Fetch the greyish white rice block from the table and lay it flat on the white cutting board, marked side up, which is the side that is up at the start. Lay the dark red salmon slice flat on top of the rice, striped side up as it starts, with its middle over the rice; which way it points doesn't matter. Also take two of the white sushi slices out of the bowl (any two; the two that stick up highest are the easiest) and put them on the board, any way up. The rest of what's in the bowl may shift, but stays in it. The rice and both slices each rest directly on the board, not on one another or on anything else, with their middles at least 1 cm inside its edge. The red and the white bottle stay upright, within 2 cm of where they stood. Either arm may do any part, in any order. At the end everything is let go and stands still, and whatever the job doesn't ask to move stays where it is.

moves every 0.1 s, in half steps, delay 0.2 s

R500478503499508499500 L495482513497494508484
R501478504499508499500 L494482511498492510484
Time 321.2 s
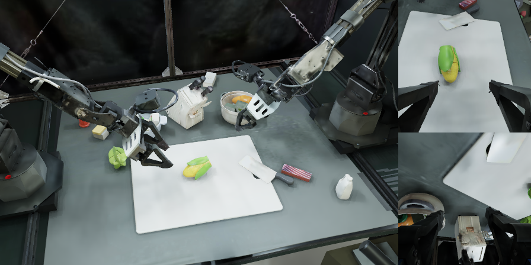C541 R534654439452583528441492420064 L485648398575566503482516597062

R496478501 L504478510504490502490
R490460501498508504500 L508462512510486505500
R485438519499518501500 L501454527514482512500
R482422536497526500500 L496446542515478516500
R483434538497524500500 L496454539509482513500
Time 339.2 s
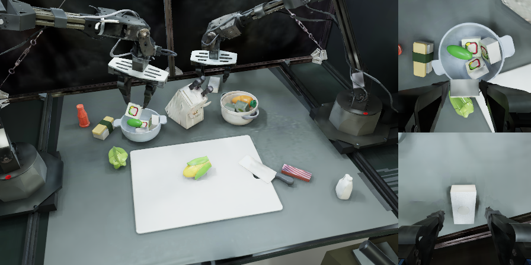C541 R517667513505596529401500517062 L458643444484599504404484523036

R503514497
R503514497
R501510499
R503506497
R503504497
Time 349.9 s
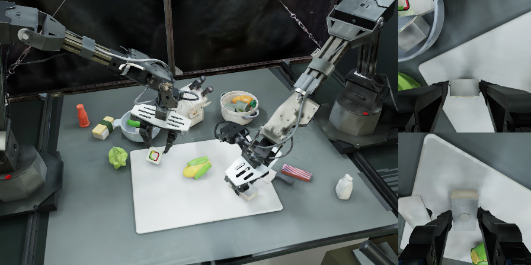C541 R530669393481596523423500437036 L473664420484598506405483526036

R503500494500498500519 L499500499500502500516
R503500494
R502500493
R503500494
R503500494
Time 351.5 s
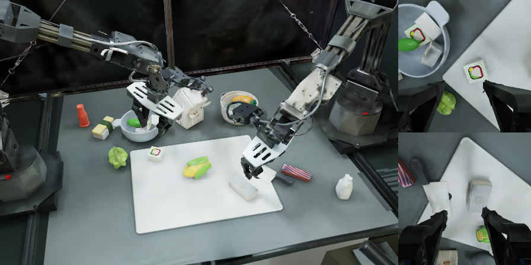C541 R542654397477595523431500428052 L470649427492598516427483567047

R556492516503484503500 L492482535503524492500
R566500521503482503500 L490482539503532492500
R552498514500486503500 L493484534503524492500
R555504515501484504500 L493484537503524492500
R564510522501484504500 L490484539503532492500
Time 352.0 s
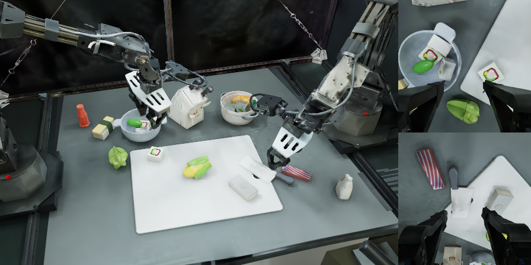C541 R554653401472594521439500421052 L468647433499598519442484580047

R552508514503486503500 L492486532502522493500
R555514515503484503500 L492488535502524490500
R559520519503484503500 L493488537502530490500
R551518513501486501500 L493490534500522492500
R536518510503488500500 L493494537500522492500
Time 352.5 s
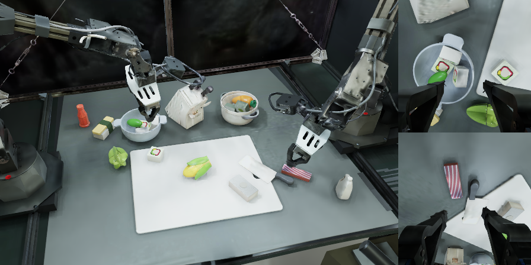C541 R565655406468593519447499415052 L466645439507598519463484592047

R529522511503490500500 L494498541502532490500
R521530505503490500500 L499510537500536489500
R513534502501492501500 L502518528499530490500
R507532502503494500500 L508518520499524490500
R506528503 L505522511499512496500
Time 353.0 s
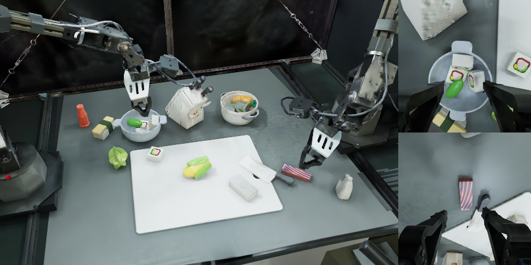C541 R570660407465592516453498412052 L465647446517597516490485598047

R506522503 L505520511
R504518504 L504518507
R504518504 L503516509
R506516503 L504516507500500497500
R505516506 L504516510
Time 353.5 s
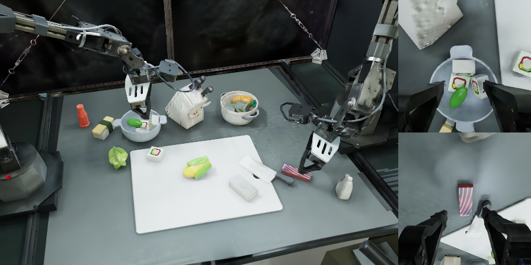C541 R570663407465592516454498411052 L466651447518597515494486599047

R504516504 L503514509
R507514504 L501510507
R506510503 L501504507
R505508506 L500502508
R507508504 L498502507
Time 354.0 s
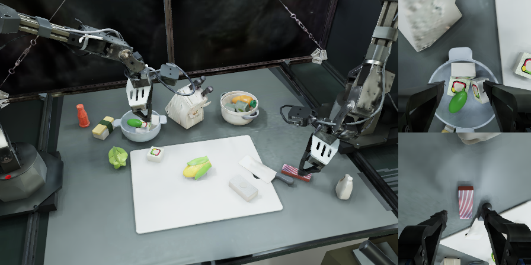C541 R570664407465592516454498411052 L466653447519597516495485599047

R505508506 L498502507
R506508503 L498502507
R506508503 L498502507
R506508503 L501500507
R506506503 L500500506
R506506503 L501500504
R504506504
R504506504
R504506504
